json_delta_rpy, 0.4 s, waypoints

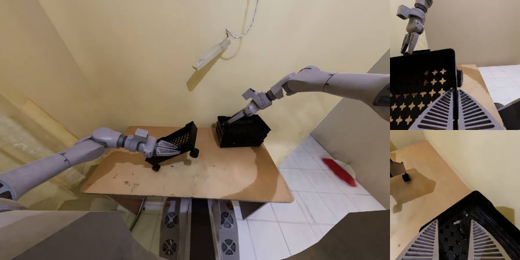R 499 -220 225, 27 56 -79, 84 -53 -9, 57. L 250 116 207, 1 -95 -30, -100 1 -8, 6. Base. Camera -108 24 670, 75 0 -67, 0 -100 0

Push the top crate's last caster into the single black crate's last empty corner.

{"right": {"position": {"x": 23.9, "y": -15.7, "z": -11.4}, "rotation": {"roll": -2.2, "pitch": -4.1, "yaw": 1.6}, "grip": 0.48}, "left": {"rotation": {"roll": 0.0, "pitch": 0.0, "yaw": 0.1}, "grip": 0.00}, "base": {"forward": -0.1, "left": 0.0, "turn_left": 0.0}}
